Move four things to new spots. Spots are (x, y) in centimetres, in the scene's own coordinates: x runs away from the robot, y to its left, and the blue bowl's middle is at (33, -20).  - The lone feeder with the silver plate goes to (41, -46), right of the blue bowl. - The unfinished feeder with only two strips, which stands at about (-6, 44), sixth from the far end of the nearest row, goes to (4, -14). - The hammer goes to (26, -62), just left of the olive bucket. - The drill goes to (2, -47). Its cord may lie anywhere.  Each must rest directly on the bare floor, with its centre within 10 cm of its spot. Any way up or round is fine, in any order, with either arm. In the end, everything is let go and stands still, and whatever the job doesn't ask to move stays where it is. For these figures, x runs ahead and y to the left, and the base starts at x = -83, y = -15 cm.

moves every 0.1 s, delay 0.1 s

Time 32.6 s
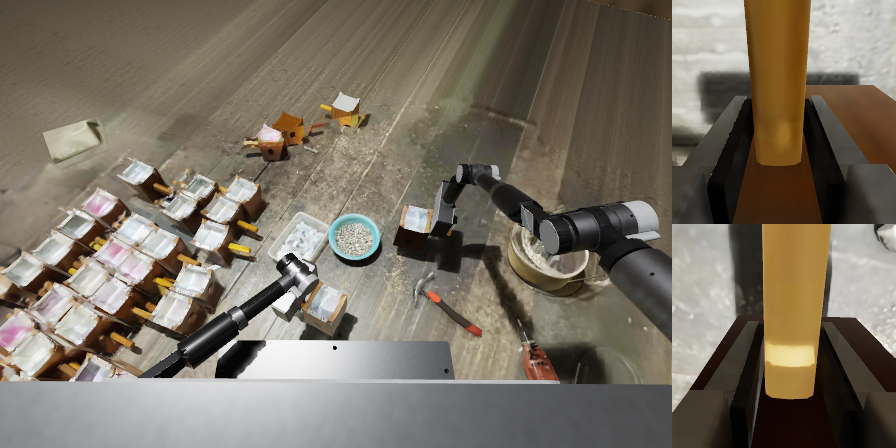C561 R584737376500600500473500404018e591608306 L481744312501600496548503588019e423643250 E500561

L529508490502502500490e512497505
L511503496e504499502
L502501500
hold
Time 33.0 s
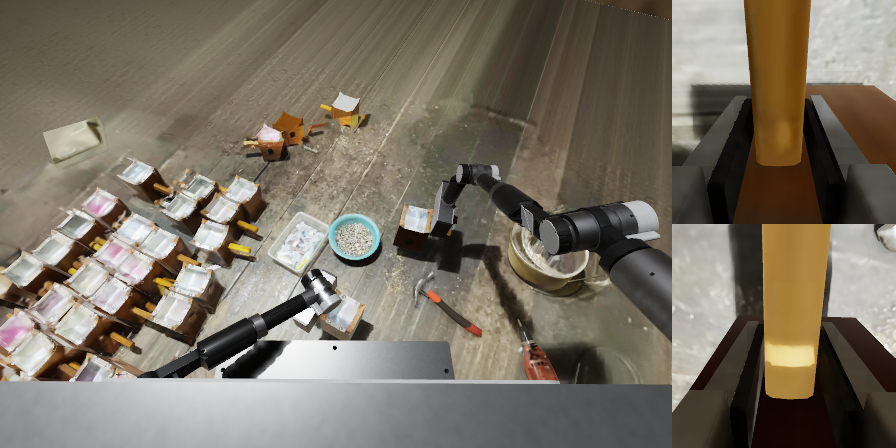C561 R584737376500600500473500404018e591608306 L489746309501600498550501587019e428642252 E500561

hold
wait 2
L500506500
L500512500
L499514500
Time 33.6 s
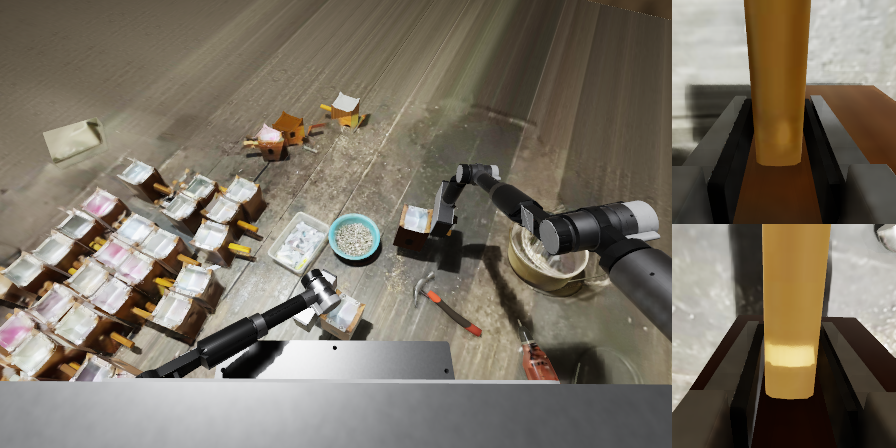C561 R584737376500600500473500404018e591608306 L488749309501600498550501586019e427642253 E500561

L500511500e493498515
L500508500e491499516
L497505502
L499503501
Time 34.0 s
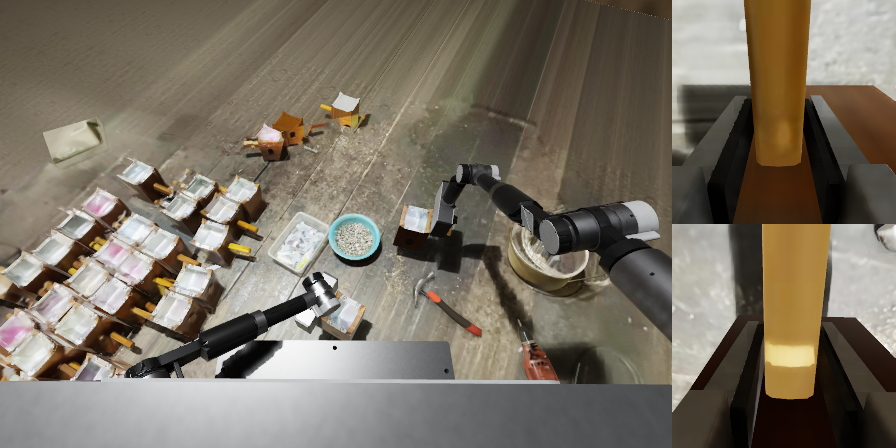C561 R584737376500600500473500404018e591608306 L489752310501600498550501587019e426641257 E500561

L500501500500500500530
L500500500500500500530
L500501500500500500516
hold
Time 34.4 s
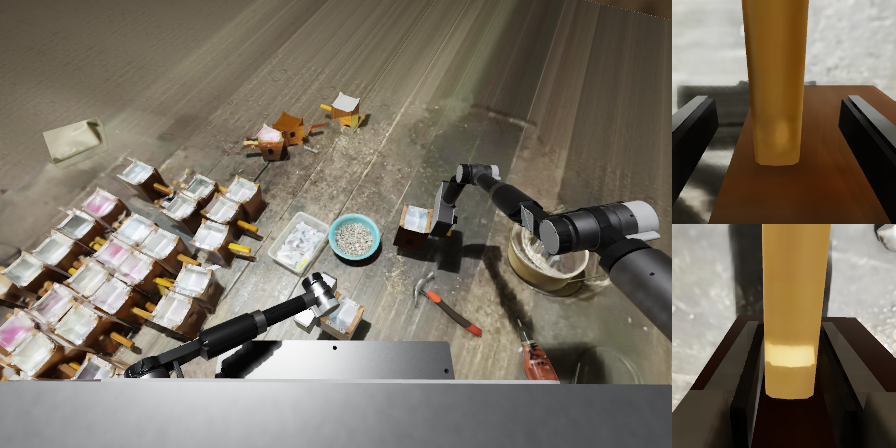C561 R583737376500600500473500404018e591608306 L489752310501600498550501587048e426641257 E500561

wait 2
L499495501
L498489501
L498486502e489502502
L497487501e489502503
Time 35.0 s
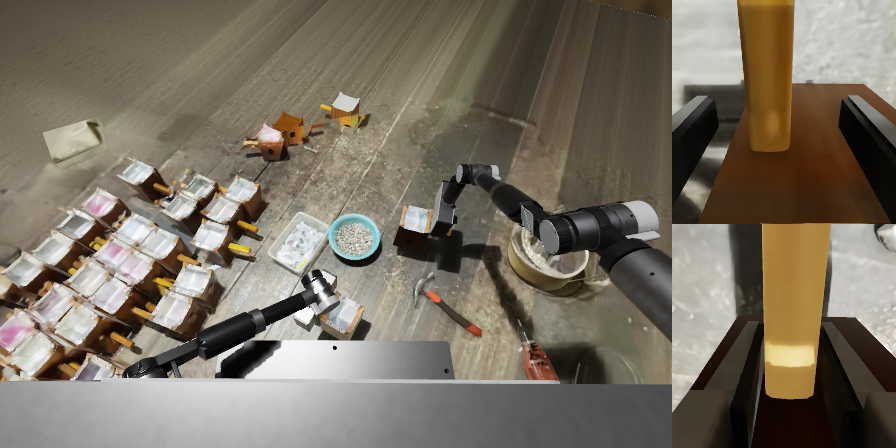C561 R583737376500600500473500404018e591608306 L489749310501600498550501587048e425642257 E500561

L496488502
L497487503
L498487502
L498490501
